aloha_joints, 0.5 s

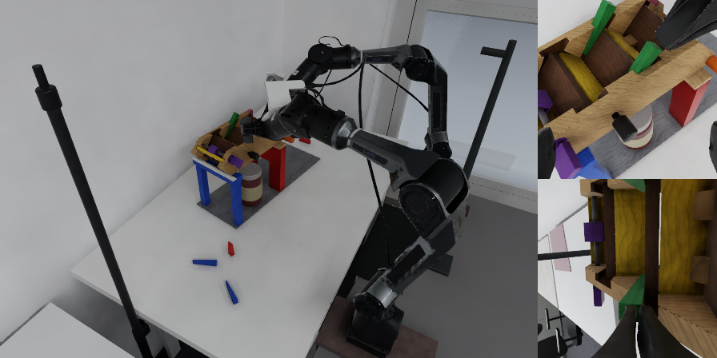R joints 22 108 -97 55 51 13, 413 22 265, 29 80 -52, -10 -52 -85, 0. L joints -14 76 -73 -31 46 42, 353 133 304, 61 -49 -62, -67 -74 -9, 88. Camera -27 787 775, 38 -68 -63, -87 -49 0
[-0.242, 1.332, -1.279, -0.533, 0.804, 0.738, 1.00, 0.378, 1.883, -1.688, 0.968, 0.890, 0.227, 0.00]

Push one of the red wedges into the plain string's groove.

[-0.242, 1.332, -1.279, -0.533, 0.804, 0.738, 1.00, 0.359, 1.850, -1.678, 0.964, 0.892, 0.223, 0.00]
